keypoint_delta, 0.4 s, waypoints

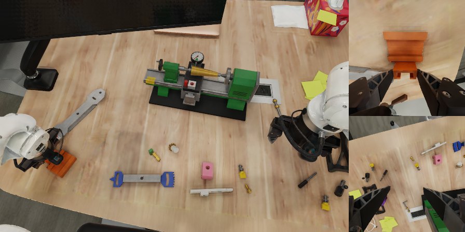R 303 595 232, 0 100 0, -92 0 38, 80. L -426 771 267, -23 96 13, -49 0 -87, 48. Camera 802, 0 88 47, 100 0 0

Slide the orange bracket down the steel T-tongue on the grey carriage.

R502503499501501499501501501 L500495499522499538479499461
